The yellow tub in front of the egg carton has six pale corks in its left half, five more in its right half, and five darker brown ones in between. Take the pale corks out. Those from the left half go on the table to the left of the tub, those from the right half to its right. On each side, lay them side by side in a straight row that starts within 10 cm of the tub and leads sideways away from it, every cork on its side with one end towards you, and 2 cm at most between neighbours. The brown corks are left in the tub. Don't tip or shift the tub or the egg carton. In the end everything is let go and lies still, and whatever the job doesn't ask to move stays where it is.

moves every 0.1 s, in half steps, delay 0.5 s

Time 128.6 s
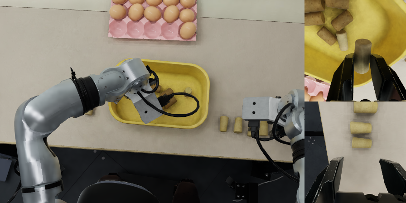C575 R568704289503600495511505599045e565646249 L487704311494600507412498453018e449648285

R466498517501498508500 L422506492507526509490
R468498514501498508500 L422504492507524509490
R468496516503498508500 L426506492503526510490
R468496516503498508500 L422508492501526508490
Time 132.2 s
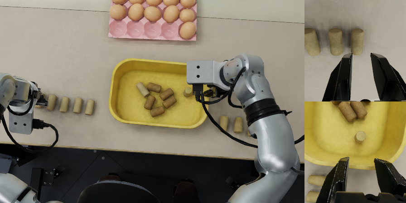C575 R530705311468595504500496600033e552654267 L425713310490598519402487515023e420649268

R494502499 L502482500
R494502499 L502482500
R494500499 L502482500
L502486500
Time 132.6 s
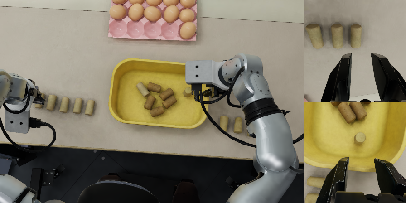C575 R529705312468595504500496600033e551654267 L425707310490598519402487515028e420647267

L502492500
L502496500
hold
hold
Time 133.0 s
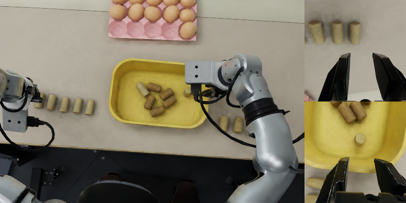C575 R529705312467594504500496600033e551654267 L425705310490598518402487515028e420646267

hold
hold
hold
hold
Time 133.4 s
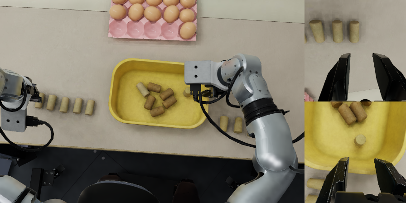C575 R528705312467594503500496600033e551655267 L425704310490598518402487514028e420646267

R490516501
R478530503
R474546501500502502500
R480550503
R486550504
R487550506
R493540505
R497532504
